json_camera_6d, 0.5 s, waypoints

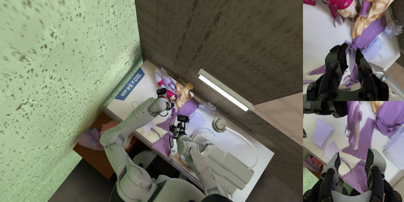R 150 158 1176, -21 -43 88, 92 21 32, 53. L 142 33 1244, 48 2 88, 86 -20 -47, 14. Camera 1330, 0 -18 -98
{"right": {"position": [0.150, 0.158, 1.176], "rotation": [0.322, -0.879, -0.351, 0.924, 0.211, 0.320], "gripper": 0.053}, "left": {"position": [0.142, 0.033, 1.244], "rotation": [-0.167, -0.979, 0.119, 0.860, -0.204, -0.468], "gripper": 0.014}}

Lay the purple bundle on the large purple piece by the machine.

{"right": {"position": [0.138, 0.140, 1.224], "rotation": [0.324, -0.881, -0.346, 0.923, 0.214, 0.320], "gripper": 0.052}, "left": {"position": [0.141, 0.033, 1.244], "rotation": [-0.168, -0.979, 0.119, 0.860, -0.205, -0.467], "gripper": 0.000}}
